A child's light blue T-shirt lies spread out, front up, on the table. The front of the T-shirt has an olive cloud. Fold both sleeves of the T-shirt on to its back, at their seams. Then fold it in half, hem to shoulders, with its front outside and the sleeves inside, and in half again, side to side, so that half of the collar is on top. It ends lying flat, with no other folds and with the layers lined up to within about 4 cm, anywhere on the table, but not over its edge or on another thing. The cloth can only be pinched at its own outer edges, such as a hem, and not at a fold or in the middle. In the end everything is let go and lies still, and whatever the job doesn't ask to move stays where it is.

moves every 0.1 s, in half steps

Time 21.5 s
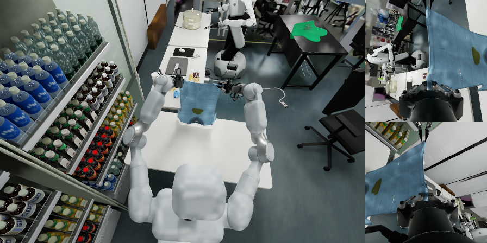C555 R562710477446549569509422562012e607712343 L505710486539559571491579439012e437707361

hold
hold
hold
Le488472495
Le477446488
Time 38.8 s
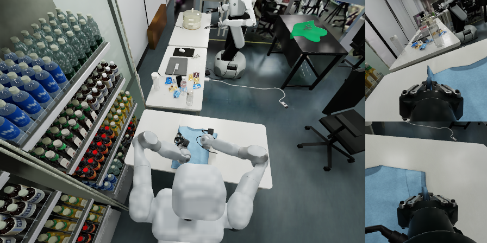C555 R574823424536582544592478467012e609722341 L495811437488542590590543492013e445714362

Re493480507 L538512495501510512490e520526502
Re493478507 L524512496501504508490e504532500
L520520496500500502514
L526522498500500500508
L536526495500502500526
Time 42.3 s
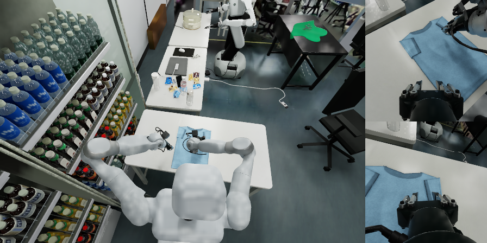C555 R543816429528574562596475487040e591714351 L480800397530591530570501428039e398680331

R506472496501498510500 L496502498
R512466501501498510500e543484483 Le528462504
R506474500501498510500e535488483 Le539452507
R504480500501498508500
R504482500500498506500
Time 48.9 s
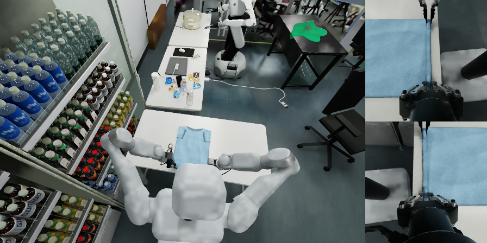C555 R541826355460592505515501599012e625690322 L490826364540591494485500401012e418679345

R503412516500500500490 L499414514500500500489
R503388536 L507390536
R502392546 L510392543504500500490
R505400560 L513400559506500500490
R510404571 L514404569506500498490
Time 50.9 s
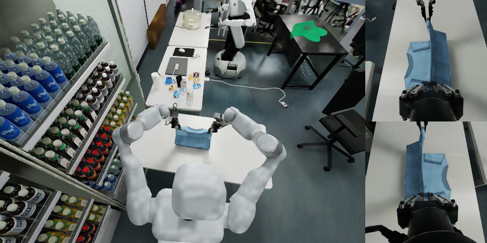C555 R550784420460591508515498599012e608680334 L499784428541591506486512402012e434673349

R511544559 L513546557e519564537
R510548555502500500490 L510550551e517568535
R508552552e479560534 L512552549
R506554548e477564532 L512556545
R503558540 L507560538
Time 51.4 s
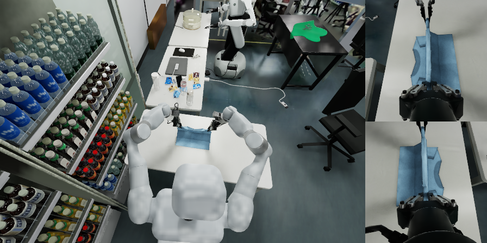C555 R553799434461592508515497599012e600695344 L501799441542591506486514402012e440691358

R505562536 L504564530
R506566530 L504566526
R504538528506502500530 L506540526506500500529e501546508
R504510528512502499530 L506512526514500499529e484518501
R505492536520500498524 L513490533520500494524
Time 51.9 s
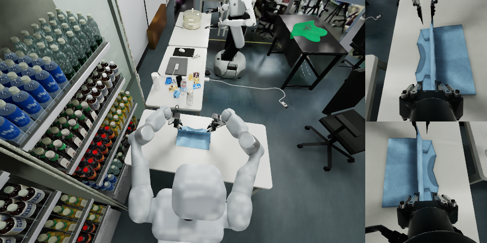C555 R554809440461591512516493599033e596704348 L502809447542590511486519403033e443701361

R503490540522500496508 L511492535522500494507
R503482538524500496500 L509484537524500494500
R503474538528498496500e531488483 L505476536526502496500
R504454524526498496500e544474472 L504454524526502496500
R493434511524500500500 L503438510524500496500e454456480
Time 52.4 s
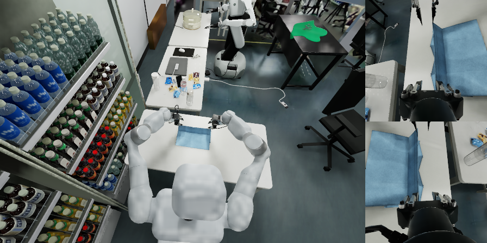C555 R556803450466587535515468594040e602701344 L503802457545583533487542410039e438697359

R490450503514498501500 L500456500514500497500e465472485
R494480496 L507482493
R496498496 L505498494
hold
hold
hold
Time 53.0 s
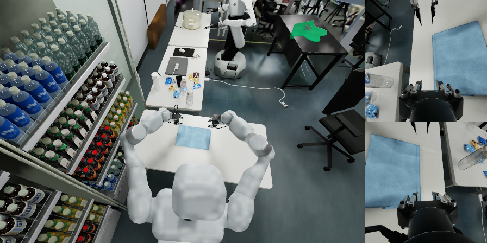C555 R556799450465586538514465593040e605697342 L504798457546581535487546412039e434694358

hold
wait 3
R477504492494516502500 L496500496496500500500
R454510482489530507500 L491500491494500502500
R434510473487532509500 L489500491492500503500
R436512473487532509500 L487500489492500501500
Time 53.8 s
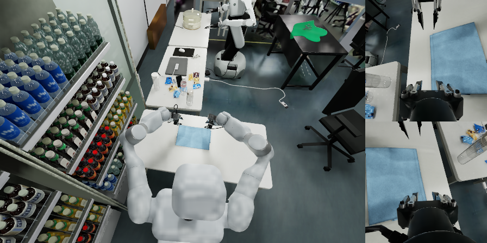C555 R548800447469587538535473590040e604697343 L502798455546583532486542410039e434693357

R436512473489534511500 L487500491494498500500
R435516471489534511500 L485502489492498501500
R435516469487532513500 L487502489492500501500
R435516471489532513500 L485502491492500503500
R440514473491534513500e485510509 L485502489492500503500
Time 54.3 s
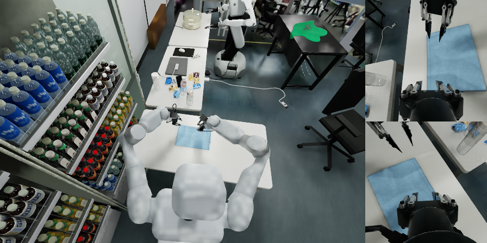C555 R533803442472588540564486576040e603702344 L500798452545585527486536408039e433693357

R435516469491534515500e481504512 L487502489494500500500e490506499
R441516471493532513500 L487500491494498500500e488506499
R441516471493534513500 L485502489492498501500
R437518469491534515500 L491504487492500503500
R433516469493532515500e471504514 L487502489492500503500
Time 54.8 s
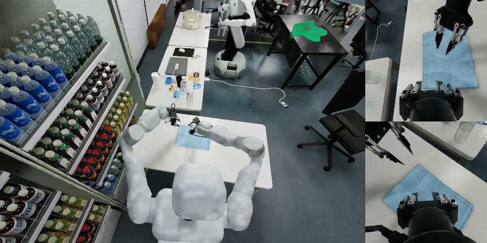C555 R518806436474587543586500552040e599706347 L497798449544587522486531406039e431693357

R437516471495534516500e467498515 L487502489492500501500
R441514471497532512500 L487500493494500500500
R443518470497534512500 L487502491494498500500
R435520469499534516500 L487502489492498501500
R437526469499532516500 L485502487492500503500
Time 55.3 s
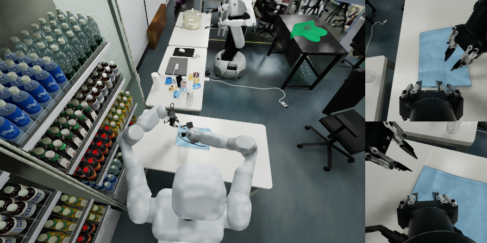C555 R503808430478583550597512522040e591711350 L494798447544588516486525404039e431694357

R441530469499534514500 L485502491492500503500
R448532472499532514500e471568508 L487504491492500501500
R456534473499526512500e476570504 L489504493
R470532480501522510500 L493504491496500500500
R477526488501516508500 L491502493496498502500
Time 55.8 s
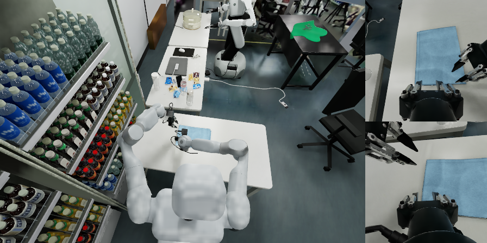C555 R492815425482581556597523499040e584724352 L492798445543589513486521403039e430694357

R487526491500514506500 L494502495
R494524495500512504500 L496502494496500500500
R494522495500508502500 L496504494
R494518496500508502500e494536495 L494504498
R496518496500508502500e496538494 L498502496
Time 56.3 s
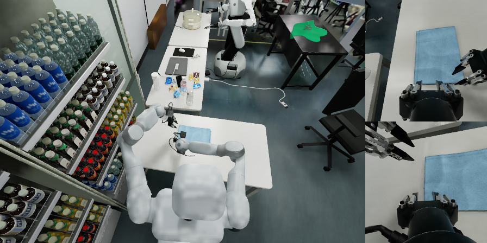C555 R490819425484579559596526492040e582729352 L491798444543590511486519403039e430694357

R493520493498508504500 L496502496498500502500
R494516495500508502500 L496502496
R498510496 L496502496
R500508496 L498502498
R504506500e504512496 L498504498
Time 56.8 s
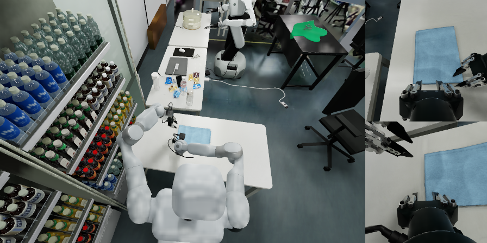C555 R489821424485579560595528487040e580733352 L491798444543590511485519403039e430693356

R504504500e504512496 L498504498
R504506498 L498504498
R504502500
hold
hold
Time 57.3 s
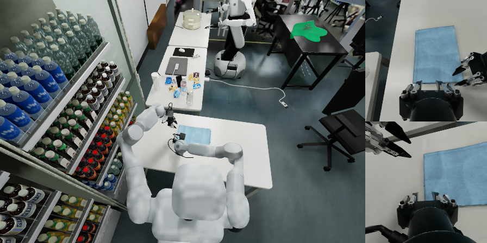C555 R489822424486579560595527487040e580734351 L490798444542590511486518403039e430693356

hold
hold
hold
hold
R498512502500500500486
R496522502500500502486
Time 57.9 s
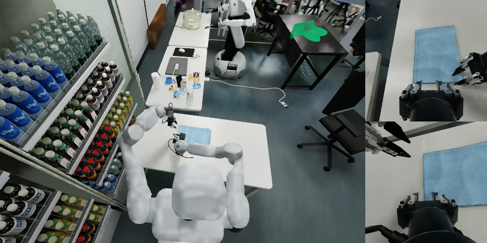C555 R489823424485579560595528487033e580735351 L491798444542590511486518403039e430694356

R496522500500500502487
R500516498500500500494
R498510498500500500490e498520494
R498508498500500500492e500520494
R498508496498500500479
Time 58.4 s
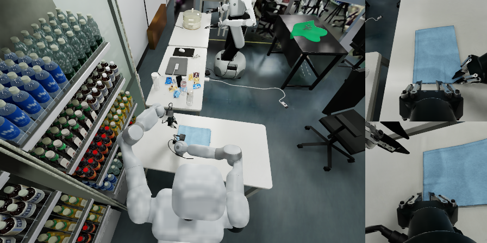C555 R489825424485579560595528487015e580739350 L491798444542590511486518403039e430694356

R500508498498500500482
R502506498500500500490
R500506498500500500490
R500458498501500512490
R502412498502500524490
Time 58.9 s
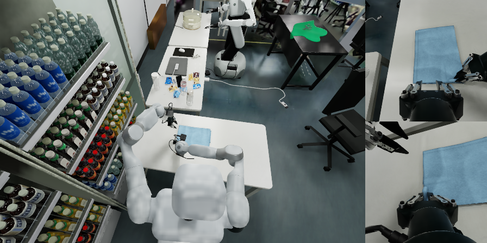C555 R489822423481578560594532487012e584739349 L491798444542590511486518403039e430694356

R514382503506500530490e590494471
R522382498507500532490e593504460
R539400487504500530490
R549404486504498528490
R565416485504498528490
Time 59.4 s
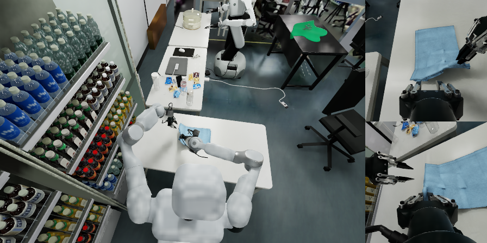C555 R500796422463568563582555488012e608736338 L491798444542590511486518403039e430694356

R577424488504500528490e602504420
R577448486504500522490e586512419
R567466485504500520490
R561472487501500518490
R565482489501500516490
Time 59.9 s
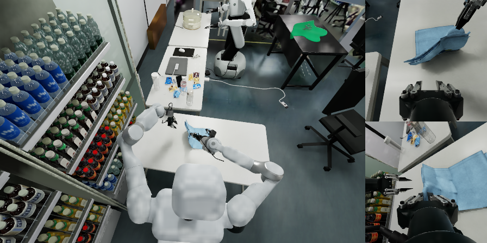C555 R518786419451559564571570490012e628736319 L491798444542590511486518403039e430694356

R569488488503500516490
R571498486503500516490
R569506488501502516490e538506427
R569514488501502516490e533508431
R569518490501500516490
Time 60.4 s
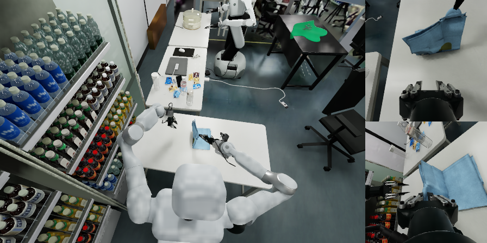C555 R533786416443551565561579492012e638736303 L491798444542590511486518403039e430694356

R570526492501502514490
R568532495503502512490
R565538491503500512490
R563548491500502506490
R560556493
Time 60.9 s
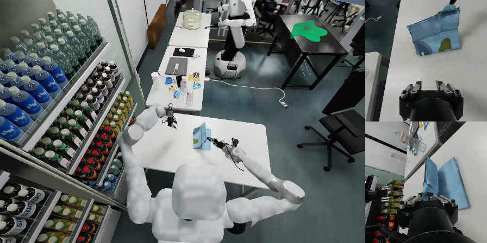C555 R549794414439543567552585493012e642734292 L491798444542590511486518403039e430694356

R552554492
R550560494
R544564494
R540566493e495526490
R528548494e495522492
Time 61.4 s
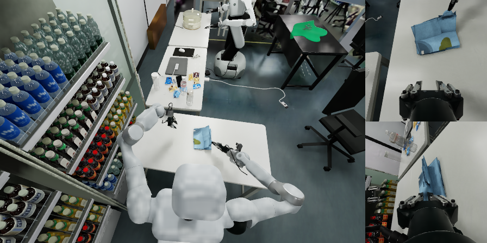C555 R560808412439543566553585493012e642737289 L491798444542590511486518403039e430694356

R522528498
R518514501500500500530
R518516499500500500530
R528514496500500500524
R536512495500500500508
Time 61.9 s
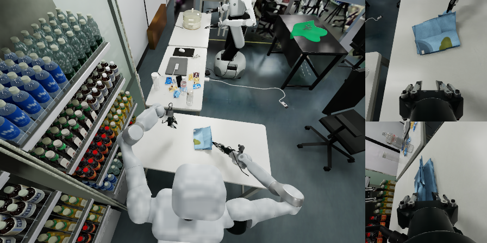C555 R566813412439543566552585493039e643737287 L491798444542590511486518403039e430694356

R548494494499500490500
R552480492497500484500
R544446496498500478500
R536428499498500474500
R520402502500498470500
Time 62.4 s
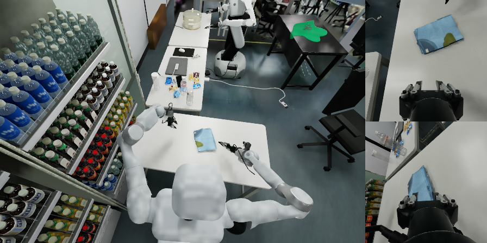C555 R578807409447555565565575489040e645730282 L491798444542590511486518403039e430694356

R512394503499498468500
R498424504501498484500
R492464503
hold
hold
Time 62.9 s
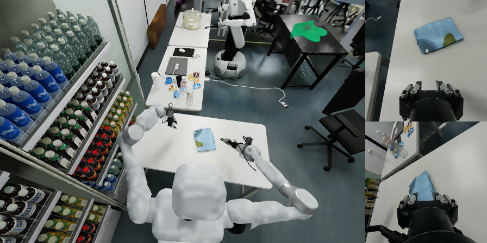C555 R580794410454562564575566489040e646725280 L491798444542590511486518403039e430694356

hold
hold
hold
hold
hold
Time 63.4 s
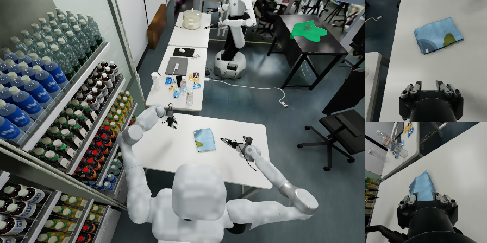C555 R580794410454562564574566489040e646724280 L491798444542590511486518403039e430694356

hold
hold
hold
hold
hold
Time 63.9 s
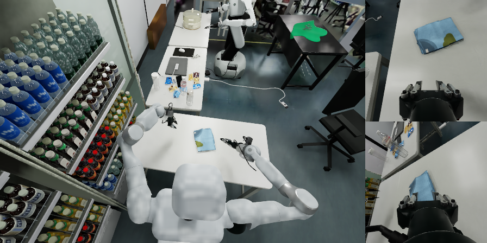C555 R580794410454562564574566489040e646724280 L491798444542590511486518403039e430694356

done
